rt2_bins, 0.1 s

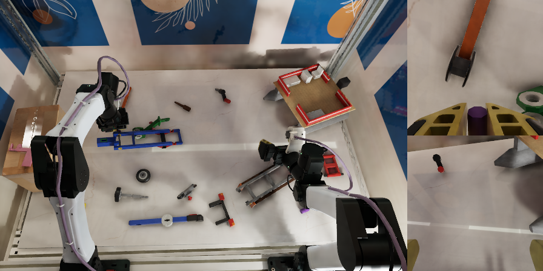R 383 -265 84, 88 24 -41, 17 -96 -20, 93. L 464 279 52, 15 3 -99, 21 -98 0, 14. Camera -37 -10 905, 48 -1 -88, -2 -100 0

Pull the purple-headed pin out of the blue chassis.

0 128 128 128 128 128 128 0 125 139 125 129 127 122 255
